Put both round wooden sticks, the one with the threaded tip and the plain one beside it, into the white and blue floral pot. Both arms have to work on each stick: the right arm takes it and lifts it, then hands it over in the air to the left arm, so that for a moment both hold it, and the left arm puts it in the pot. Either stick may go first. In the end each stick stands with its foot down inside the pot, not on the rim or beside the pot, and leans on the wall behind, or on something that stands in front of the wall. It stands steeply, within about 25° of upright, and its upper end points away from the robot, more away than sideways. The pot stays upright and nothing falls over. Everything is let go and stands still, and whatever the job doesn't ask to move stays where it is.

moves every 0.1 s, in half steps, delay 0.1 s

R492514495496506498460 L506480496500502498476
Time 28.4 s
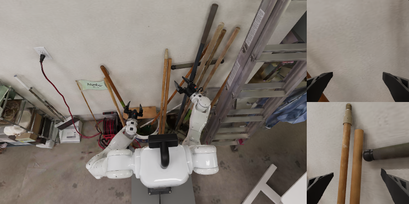C560 R542756448441495581579518559080e553772323 L458796421508515599595530488080e414760295

R485528491494512496460 L512460495500504496476
R473542486490514495473 L517440493502508494487
R473546484490516493492 L519432491502508494500
R473544482490516493500 L517434491502508494500
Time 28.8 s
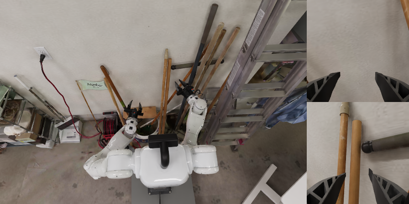C560 R539763447451502587586518548039e549774318 L461786420513514598595527484056e411758294

R471544482490516495500 L519434489502508494500
R481528489494508498500e492506471 L511460493e488490497
R479530489492510495500 L512456495500504496500
R491520491494508496500e503506478 L508472497e492492499
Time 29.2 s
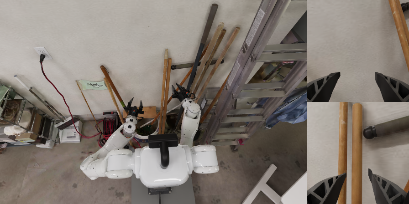C560 R535769445458507591590517540039e544775312 L464777418517513598595524480056e408756294

R486508493e517506487 L504482498e496496500
R494518494496506496500 L506476496500504498500
R492518493496506496500e505504484 L506478496e492494499
R479528489494510498500 L510458495502504496500
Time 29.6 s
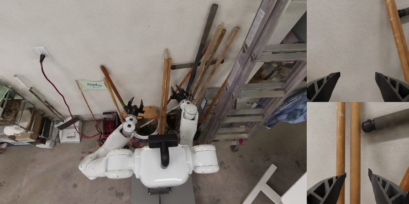C560 R533773443463511592592517535039e545776308 L466771417520513597595522478056e407754293

R488520493496508496500e501502484 L508470497e494494500
R477528486494508498500 L512454495502506496500
R493520491494508496500e505502486 L508470497e492492499
R481526489494508498500 L508458497502504498500
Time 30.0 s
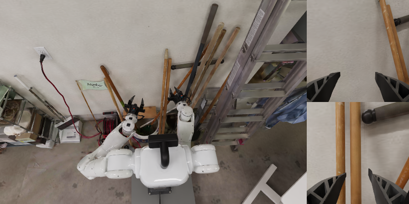C560 R531777442470515594595516528039e544776305 L468765416523512597595519475056e405753293

R490514495498506496500e509502491 L506476496e496494502
R479528489494508496500 L510456495504504496500
R490522493494506496500e505502490 L508470497e494494502
R479530489492508497500 L512454495502506496500
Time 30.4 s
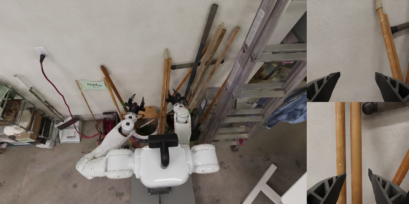C560 R528782440476519595597514521039e544776302 L470757415525510596595518473056e404751294

R490520493496508496500e503502492 L508470497e494494504
R479528489494508498500 L508458497502504496500
R490518493496506498500e508502495 L506476496e498496502
R488508495e520504499 L502484498e498498502
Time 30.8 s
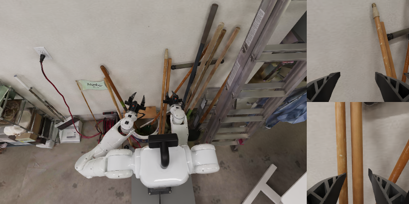C560 R526786439483523596598513515039e543776300 L472752415528510595594515470056e403750294

R490522493494508496500 L508470497500504498500
R490520493494508496500e500500498 L508470497e498496504
R477530488494508498500 L512452495504504496500
R490522493496508496500e502500498 L508470495e498496506
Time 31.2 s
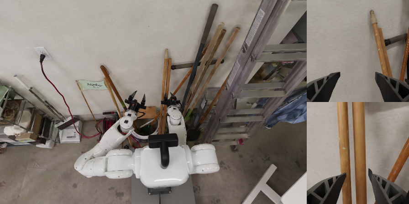C560 R525790438490526596599510508039e544776300 L474746414531510595594513468056e403750295

R479528489492508495500 L510458495502504496500
R490516495496506496500e504500502 L504474498e498496506
R488506497e516502505 L502484500e500498504
R490518493496506496500 L508470497500504498500
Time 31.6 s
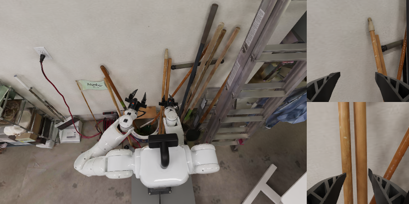C560 R522794436494529595599509504039e544776300 L475741413533508594594512467056e402749296

R490518495496506496500e500500504 L508472497e500498506
R488508497e512502507 L502480498e500500502
R488518495496508498500 L508470495502502498500
R488518493496508498500e498500506 L510470497e501500508
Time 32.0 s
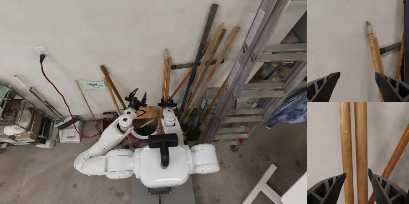C560 R521797435499531595600507499039e545776301 L476737412535508593593511465056e402749297

R479522491494508498500 L510456497502504496500
R492514497496506496500e501500508 L506474496e502500506
R488506499e513502509 L502482498e502502502
R490516495496508496500 L510470497502504496500
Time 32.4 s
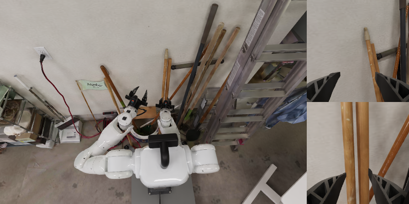C560 R518800434504535594600506494039e544776302 L478731412537507593592509463056e402748299

R490518495496508496500e495498510 L510470497e501500510
R486508497e511500511 L504480498e502500506
R490516495496506496500 L508468495500504496500
R490518495496506496500e495498510 L508470495e503502512
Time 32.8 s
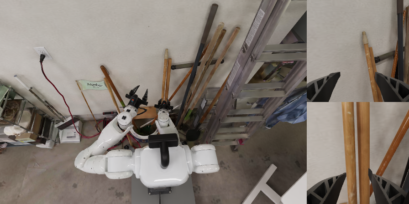C560 R517804433509537593599503489039e544776304 L479727411539506592592507461056e403749300

R478522493496508498500 L510456495504504496500
R492514497498506498500e495498512 L508474497e505502512
R490506497e511500513 L504482498e501500508
R492518497496508496500 L510468497500502496500
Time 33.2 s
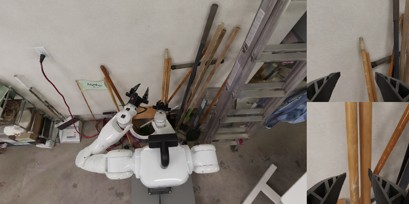C560 R515807432514539591599502484039e542775306 L481721410541504591591506459056e403749303

R490516497496508496500e491496517 L508470497e505502516
R478524495494508498500 L510452495504504496500
R492516499496508496500e493494520 L508472497e505502514
R482522495494508496500 L508460495502504496500
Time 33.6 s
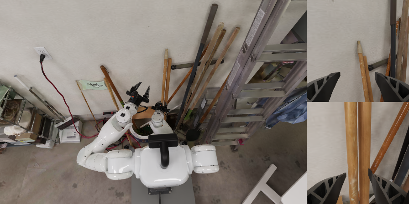C560 R513813430521542588597498477039e541774310 L483714409543503590590504456056e404749306

R490514499498506498500 L506472496
R488520503496504498500 L506460496504502496500
R495522508496506498500 L510464497502504496500
R495518510498506498500 L508464497
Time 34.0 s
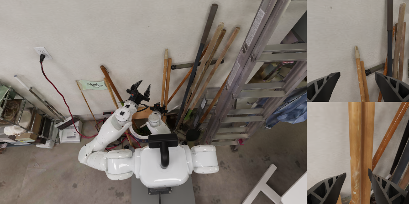C560 R511816430526544586596496474039e538773313 L485709408546502589589502454056e406749309

R497514508498506498500e496490530 L504470496502502498500
R497512508e500492528 L506476496
R497508510498502498500 L504480498500502498500
R500510506498504498500 L504482496
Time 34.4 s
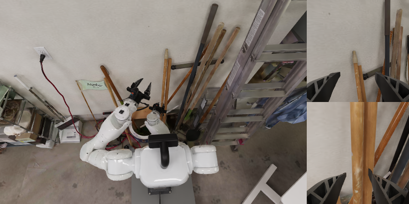C560 R511820432530545584595494470039e536771318 L486704407548502588588501452056e407749313

R498508504 L502482498502500498500
R498510504498502498500 L504482498502502496500
R498508504e501492520 L504486498
R498500504e505496516 L502492500e494490506
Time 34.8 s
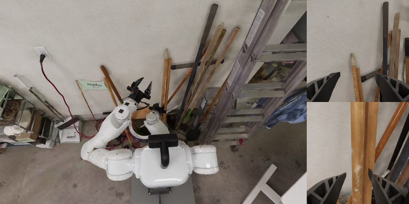C560 R510822432531546583595493468039e535770320 L487701407549500587587500451056e407749314

R502498504 Le492490503
hold
hold
hold
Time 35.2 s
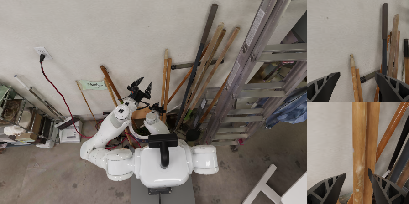C560 R510822433531546583595493468039e536769322 L487700407549500587587500451056e407748315

R509508517500502500495
R516514527500502500495
R516512529
R507506519
R505506514
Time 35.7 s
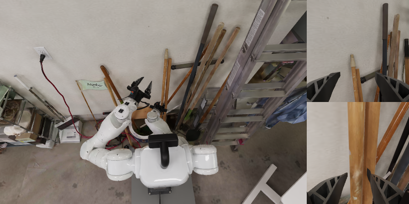C560 R513824437532546583594492468034e535767326 L487700407549500587587500451056e407748315

R503508516
R505508516
R503504514
R501506512
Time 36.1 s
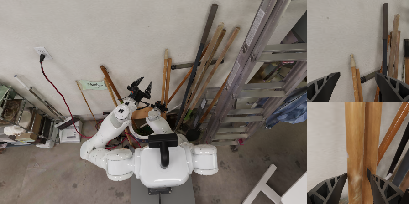C560 R515826440532545583594492468034e535765329 L487700407549500587587500451056e407748315

R501506512e500486524
R501506512e500484524
R505498512
R502500504500500498466
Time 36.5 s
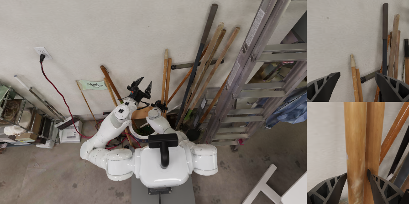C560 R515827442532546583594493467034e535764332 L487700407549500587587500451056e407748315

R500500500500502500466
R498500500498500500475
R496500500498500500475
R496500500500500500475
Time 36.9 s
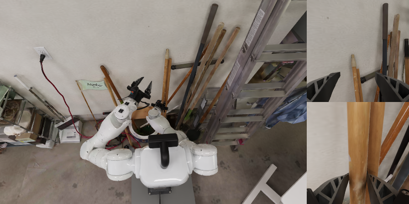C560 R515827443533546582594492467026e535763333 L487700407549500587587500451056e407748315

hold
hold
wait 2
R497494488502496502490
R496488474504494502490
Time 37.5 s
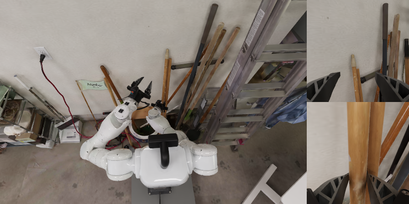C560 R514827442532546583594493468026e536765330 L487700407549500587587500451056e407748315

R499484452508492501490
R496478436512488501490
R497486450508490501490
R497486450506490500490
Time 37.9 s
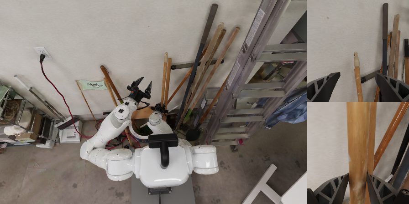C560 R513823433526542587596496474026e543772320 L487700407549500587587500451056e407748315

R494468443510488501490
R492468433512486503490
R497482454508490501490
R493458455508484501490
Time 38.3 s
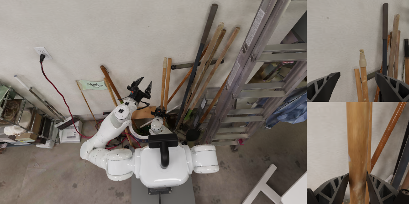C560 R512818421517536592598498482026e554776307 L487700407549500587587500451056e407748315

R488422445512474503490
R485400455510470505490
R486392473506470502490
R484380493506470504490e549494489
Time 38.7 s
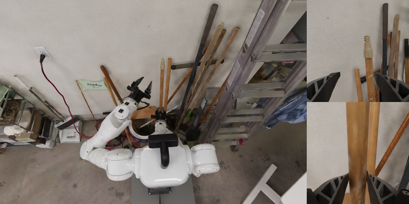C560 R509803414500532595600500500026e564777300 L487700407549500587587500451056e407748315

R486380503506470504490e538494503
R491380507504472504490
R491376509504472502490
R489370511506472502490
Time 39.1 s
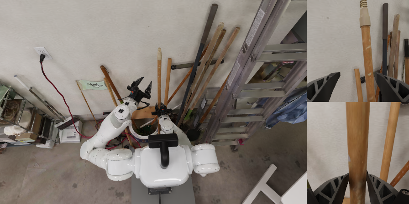C560 R505780413477532592597503523026e573775302 L487700407549500587587500451056e407748315

R489370511508472505490
R487370511508472505490
R487370511508472503490
R479370515512474505490
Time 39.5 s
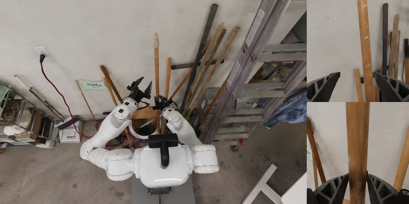C560 R500754414454530584588505547026e577772314 L487700407549500587587500451056e407748315

R473372518516476505490
R471396516516480505490
R475418518516486505490
R477444514514492505490e517472543
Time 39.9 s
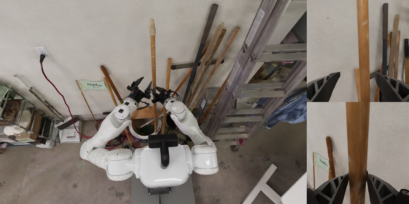C560 R494734417441520578580503560026e578767326 L487700407549500587587500451056e407748315

R479456511512494503490e520472535
R487474507508496501490
R492480505506496500490
R496492502
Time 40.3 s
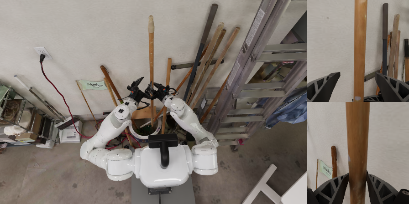C560 R491728418438515577578501563026e579764331 L487700407549500587587500451056e407748315

R502494502
R502496502
R502496502
R502496502
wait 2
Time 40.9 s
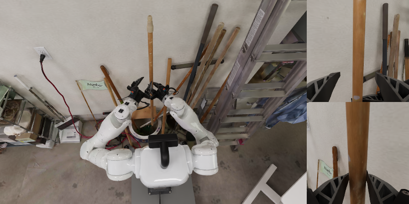C560 R490727419437514576577500564026e580763332 L487700407549500587587500451056e407748315

hold
hold
L512500523500500502486
L523500540502500502486
L525498540504500500492
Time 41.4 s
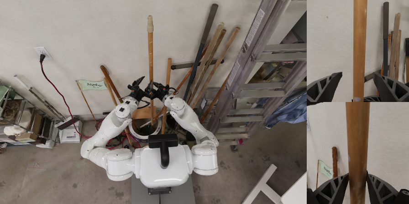C560 R490727419437514576577500564026e580763332 L488701410548500588588501452047e408748317

L519498521
L515500517
L515498521
L515498521
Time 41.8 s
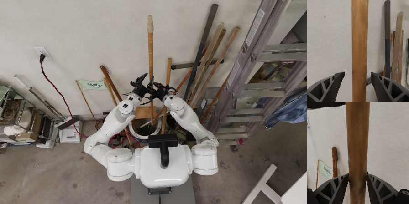C560 R490727419437514576577500564026e580763332 L492701416548499588588502452043e411748323

L513498515
L511498513
L511498513
L511498513
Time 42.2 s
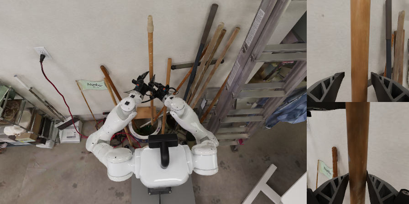C560 R490727419437514576577500564026e580763332 L494701420548499588588502452043e413747326

L511498511e503492512
L507498509e499492510
L502500504500500502460
L502500500500500502460
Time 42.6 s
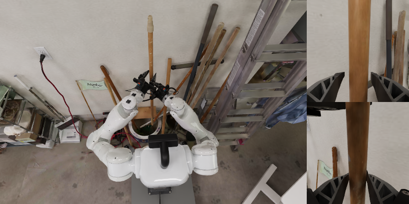C560 R490727419437514576577500564026e580763332 L495700421548499588588502452028e414747327

L502500500500500500472
L498500502500498500480
L498500502500498500480
L498500502500500500480
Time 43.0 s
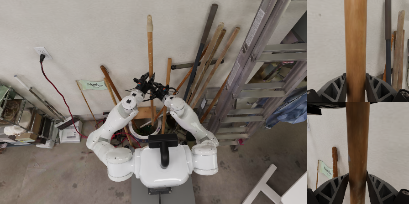C560 R490727419437514576577500564026e580763332 L495700421548499587587502452020e414746328

hold
hold
hold
hold
R500500500500500500525
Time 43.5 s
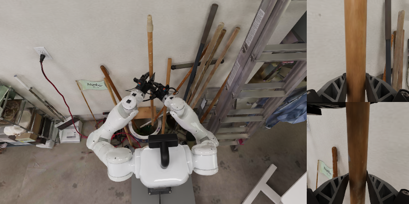C560 R490727419437514576577500564026e580763332 L496700421549499587587502451020e414746328

R500500500500500500525
R500502498498500500520
R498506498 L502494496
R496504498 L502496496
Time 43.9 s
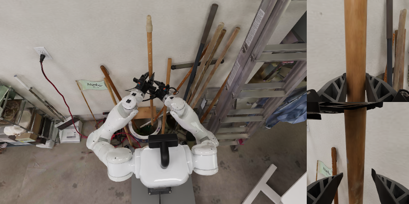C560 R491726419437514577578500563049e580763332 L495701422548500588588502452020e414746327

R496504498 L502496496
R498504498
hold
hold
